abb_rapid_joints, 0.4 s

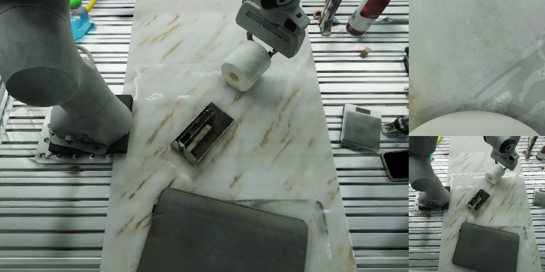R joints 20 29 8 -126 -13 138 34, 437 225 73, -20 -20 -96, 75 -66 -2, 56. Camera 279 -318 709, -1 38 -92, 100 0 -1
MoveAbsJ [20.1,28.9,7.7,-125.6,-12.5,137.7,34.1], vmax, fine, tool0;
g_MoveTo 56.1;

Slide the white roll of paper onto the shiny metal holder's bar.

MoveAbsJ [20.5,26.1,7.3,-130.1,-14.9,141.5,33.9], vmax, fine, tool0;
